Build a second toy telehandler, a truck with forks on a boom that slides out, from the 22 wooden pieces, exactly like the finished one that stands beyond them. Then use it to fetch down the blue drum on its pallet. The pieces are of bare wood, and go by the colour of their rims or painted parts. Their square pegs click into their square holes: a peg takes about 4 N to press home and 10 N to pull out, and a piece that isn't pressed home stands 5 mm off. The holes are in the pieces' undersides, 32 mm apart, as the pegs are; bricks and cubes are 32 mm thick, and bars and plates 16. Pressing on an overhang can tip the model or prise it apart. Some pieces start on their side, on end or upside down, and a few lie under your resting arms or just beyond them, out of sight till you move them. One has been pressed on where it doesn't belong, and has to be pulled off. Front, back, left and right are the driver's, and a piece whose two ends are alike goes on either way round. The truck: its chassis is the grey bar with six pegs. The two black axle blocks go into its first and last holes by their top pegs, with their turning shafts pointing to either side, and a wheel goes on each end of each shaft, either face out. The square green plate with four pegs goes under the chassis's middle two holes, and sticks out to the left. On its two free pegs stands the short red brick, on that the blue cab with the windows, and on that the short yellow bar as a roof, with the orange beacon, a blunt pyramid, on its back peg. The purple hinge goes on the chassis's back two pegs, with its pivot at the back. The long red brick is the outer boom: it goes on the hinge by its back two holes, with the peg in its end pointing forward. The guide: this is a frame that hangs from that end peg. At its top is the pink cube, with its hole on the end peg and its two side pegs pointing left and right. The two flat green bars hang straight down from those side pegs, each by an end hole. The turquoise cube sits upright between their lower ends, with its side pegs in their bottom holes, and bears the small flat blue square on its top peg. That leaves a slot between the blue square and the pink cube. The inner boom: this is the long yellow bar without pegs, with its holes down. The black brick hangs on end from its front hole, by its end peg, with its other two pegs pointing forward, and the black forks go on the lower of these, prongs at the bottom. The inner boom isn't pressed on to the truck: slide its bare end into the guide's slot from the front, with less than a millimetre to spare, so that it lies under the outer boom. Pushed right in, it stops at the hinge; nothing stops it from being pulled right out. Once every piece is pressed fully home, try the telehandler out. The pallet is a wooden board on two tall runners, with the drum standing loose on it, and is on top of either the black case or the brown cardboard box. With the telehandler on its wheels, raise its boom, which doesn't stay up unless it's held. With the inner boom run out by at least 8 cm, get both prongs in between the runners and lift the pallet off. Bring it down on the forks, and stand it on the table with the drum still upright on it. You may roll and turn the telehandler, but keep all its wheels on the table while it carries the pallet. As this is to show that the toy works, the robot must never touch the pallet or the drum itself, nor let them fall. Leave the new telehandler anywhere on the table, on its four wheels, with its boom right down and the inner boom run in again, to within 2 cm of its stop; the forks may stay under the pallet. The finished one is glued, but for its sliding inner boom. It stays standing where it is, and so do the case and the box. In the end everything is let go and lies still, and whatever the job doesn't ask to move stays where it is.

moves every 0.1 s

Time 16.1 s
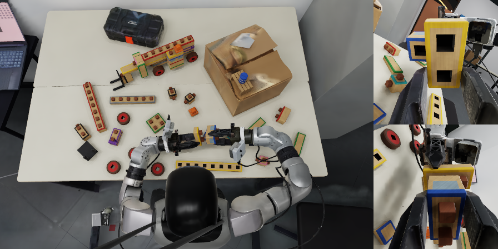C571 R512721316403525504480416551031e574700276 L505726315597479507495450414031e444736267

hold
R500501500500499498490 L500499500500501500490
hold
hold
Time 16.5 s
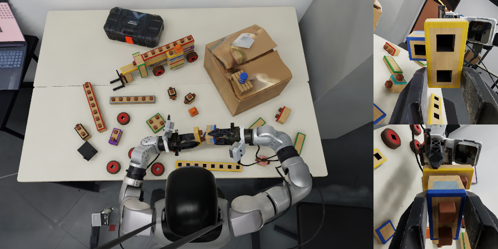C571 R512721316404526503479416551031e574699276 L505726315597478506494450414031e444736267

hold
hold
hold
hold
hold
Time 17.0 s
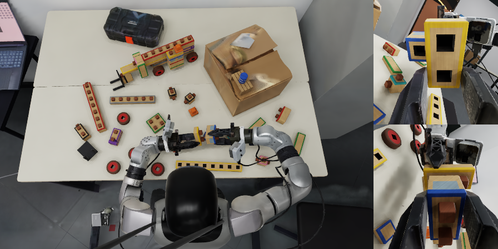C571 R512721316404526503479417551031e574699276 L505725315597478506494450414031e444736267

R501499498500499501490 L499498498500501499490
R502498495500497501490 L498496496501502498490
R503498493500496502490 L497494495501503497490
R502499494500497501490 L497494495502502497490
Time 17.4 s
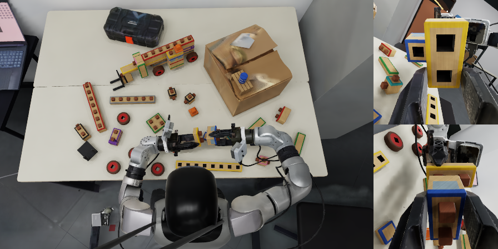C571 R513721314403526501478416550031e574699276 L504724314597476503491450414031e443735267

R501499497 L498496497
R500500498 L499498499
hold
hold
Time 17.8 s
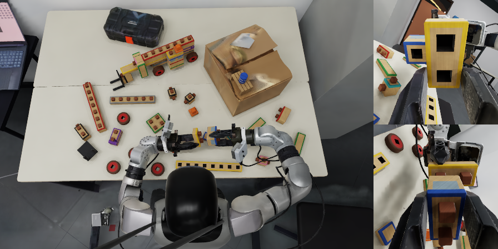C571 R513721314403525500478416550031e574699276 L504724313597475502490451413031e443735267

hold
hold
R512506501499501493490
R524513503498503485490
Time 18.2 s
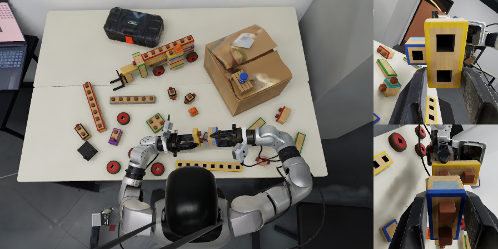C571 R514721314404527500476417550031e574699276 L504724313597475503490451413031e443735267

R532515505498504480490
R533515505497504479490
R533514505497504479490
R533513505497505479490
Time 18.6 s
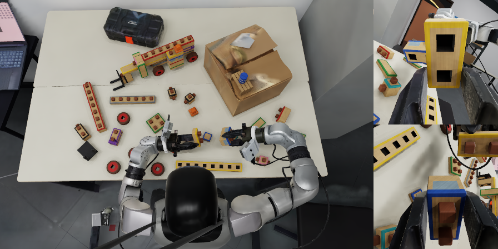C571 R526726315415553503456428554031e576692274 L504723313597475503490451413031e443735267

R534512505497505479490
R535512504496505479490
R535512504496505479490
R536513504497505479490
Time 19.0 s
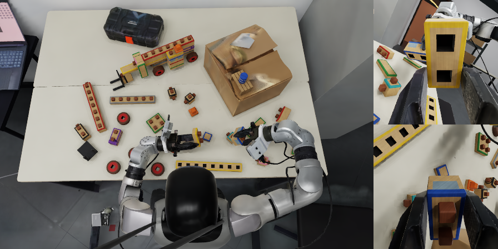C571 R538730316431572504443442558031e576689273 L504723313597475503490451413031e443735267

R536514505497505478490
R538517504497505477490
R539519504497505476490
R540521504497505476490
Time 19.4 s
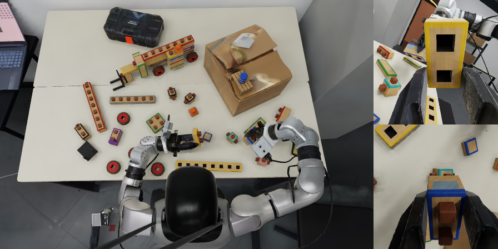C571 R549734318452587505433460562031e576687273 L504723313597475503490451413031e443735267

R540523504497505476490
R540525503497505476490
R538527503497504477490
R535527503497504480490e498511505
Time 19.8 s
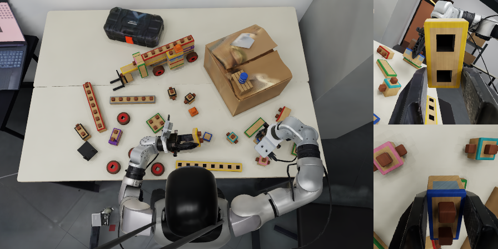C571 R561743319475597503428480566031e576688274 L504723313597475503490451413031e443735267

R529523503498503483490
R525517504499503486490
R520513505500502488490
R517513503500502491490
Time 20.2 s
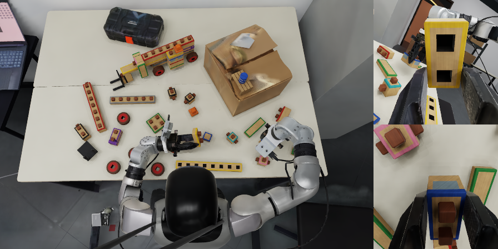C571 R567749320489599502427491568031e575691276 L504724313597475503490451413031e443735267

R515512502500502492490
R514510501500502493490
R513509500499502493490
R512509500499502494490
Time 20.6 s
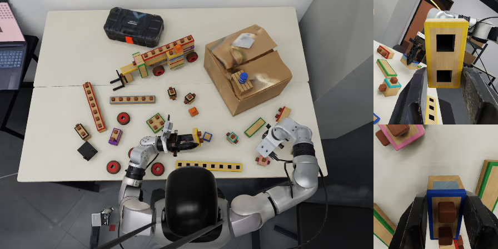C571 R570752320494600502428495569031e575692276 L504724313597475503490451413031e443735267

R511509500499501494490
R512509500499501494490
R510507499499501495490
R508504499499501496490
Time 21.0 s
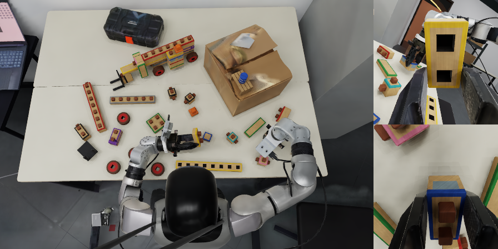C571 R571754320498600501428498569031e574693277 L504724313597475503490451413031e443735267

R506502499500501497490
R506502499
R506502499
R506502499
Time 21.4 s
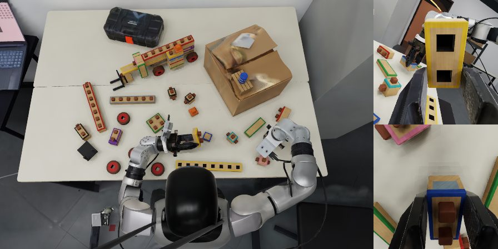C571 R571754320499600501428498570031e574693277 L504724313597475503490451413031e443735267

R504501499
R503501500
hold
hold
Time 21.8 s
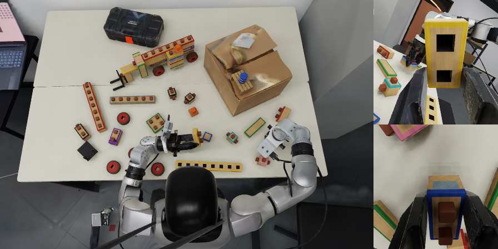C571 R573754320500600501429499570031e574693277 L504724313597475503490451413031e443735267

hold
hold
R499504500
R499508500
R500510500
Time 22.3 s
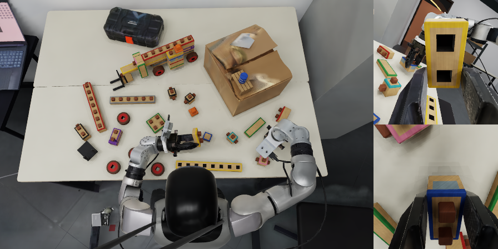C571 R572756320500600501428499570031e574693277 L504724313597475503490451413031e443735267

R501509500
R501509500
R501509499
R501508499
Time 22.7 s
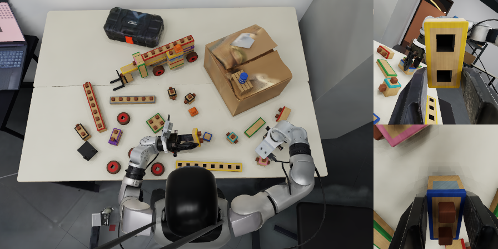C571 R572759320500600501428499570031e574695277 L504724313597475503490451413031e443735267

R501505499
R500503500
R500501500
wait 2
R500501499500500500516
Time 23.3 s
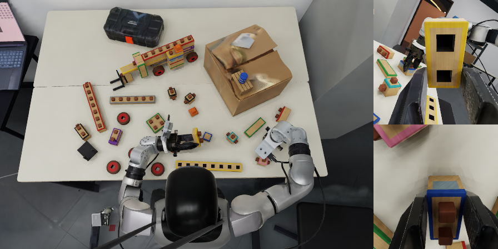C571 R572760320500600501428499570032e574695278 L504724313597475503490451413031e443735267

R500500499500500500516
R500500500500500500513
hold
hold
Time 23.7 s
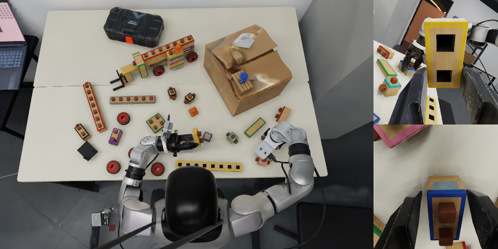C571 R572760320500600501429499570045e574695277 L504724313597475503490451413031e443735267

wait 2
R500493500 L487493500
R500486500 L473487499
R498481501 L464481498
R488473504501504505500 L476485499
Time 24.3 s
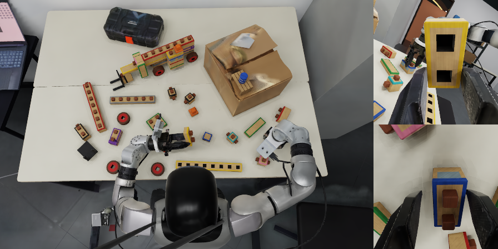C571 R573755320502600501429500570045e574693277 L495720313597476503491452413031e439734266

R482467506501508509500 L489491499
R474466508502514513500 L497496500
R470469509502516515500 L498498500
R468473509502518515500 L498499500
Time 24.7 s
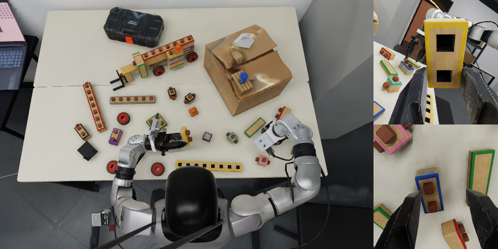C571 R568746322492600503439493579045e575690275 L494719313597475503490452413031e438733266

R468475509503518516500 L498499500
R469478509503519516500
R469481508503519516500
R469484508502519516500
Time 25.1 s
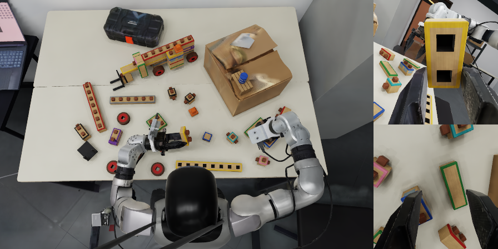C571 R559739324478597509461483590045e576687273 L494719313597475503490452413031e437733266

R470485508502519516500
R471488508502519515510
R471490507502519515510
R471493507502518515505
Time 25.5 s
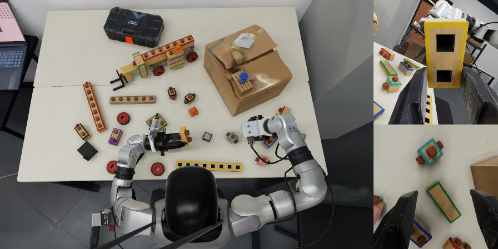C571 R550735327465592518486476596054e577685271 L494719313597475503490452413031e437733266

R471495507502518515500
R472497508503519515500
R472499507503519515500
R472501508502519515500
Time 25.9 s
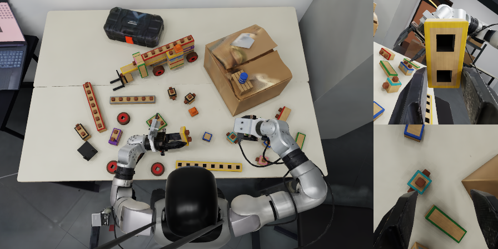C571 R540735329455584531515473595055e577686270 L494719313597475503490451413031e437733266

R472502508502518515500
R471504509502518515500
R471506510502518515500
R470508511502518515500
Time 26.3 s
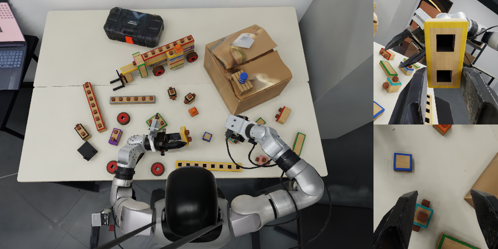C571 R531738333450575544540475588055e576690272 L494719313597475503490451413031e437733266

R471509512502519515500
R470510513502519514500
R470510514502518514500
R470512515502518514500
